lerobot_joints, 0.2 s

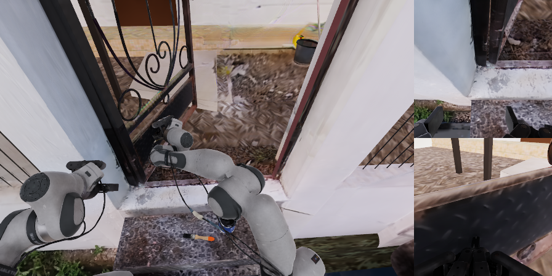R joints 30 44 9 -79 25 187 -31, 771 204 334, 71 53 -46, 60 -80 0, 0. L joints 7 -64 5 -163 -1 128 10, 351 365 404, 49 0 -87, 0 -100 0, 89. Camera -83 -32 1122, 70 -5 -71, -6 -100 0
{"right_j1.pos": 30.4, "right_j2.pos": 44.4, "right_j3.pos": 8.8, "right_j4.pos": -79.4, "right_j5.pos": 25.2, "right_j6.pos": 186.6, "right_j7.pos": -31.2, "right_grip.pos": 0, "left_j1.pos": 7.2, "left_j2.pos": -64.0, "left_j3.pos": 4.5, "left_j4.pos": -162.9, "left_j5.pos": -1.3, "left_j6.pos": 127.8, "left_j7.pos": 10.1, "left_grip.pos": 100}

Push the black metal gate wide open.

{"right_j1.pos": 29.1, "right_j2.pos": 41.0, "right_j3.pos": 9.3, "right_j4.pos": -84.3, "right_j5.pos": 25.9, "right_j6.pos": 187.1, "right_j7.pos": -31.5, "right_grip.pos": 17, "left_j1.pos": 6.1, "left_j2.pos": -65.8, "left_j3.pos": 4.4, "left_j4.pos": -163.8, "left_j5.pos": -4.2, "left_j6.pos": 124.1, "left_j7.pos": 8.7, "left_grip.pos": 93}
